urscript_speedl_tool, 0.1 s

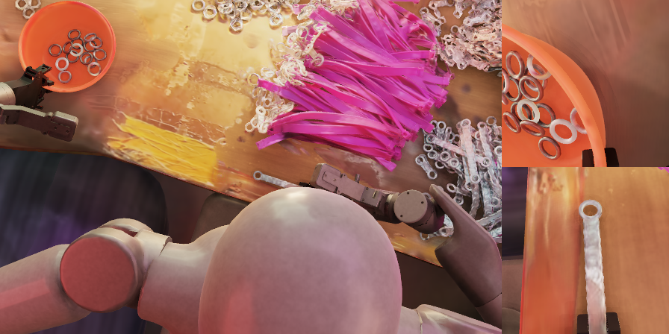R 114 1033 112, -70 68 23, 31 0 95, 13. L -418 970 319, 20 87 45, -36 49 -80, 8. Camera 1047, 0 99 15, 100 0 0

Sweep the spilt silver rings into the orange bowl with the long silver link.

speedl(in_tool([0.000, 0.000, 0.000, 0.00, 0.00, 0.00]), a=5) # right
rq_move(255) # right
speedl(in_tool([0.000, 0.016, 0.044, 0.00, 0.00, 0.00]), a=5) # left
rq_move(255) # left
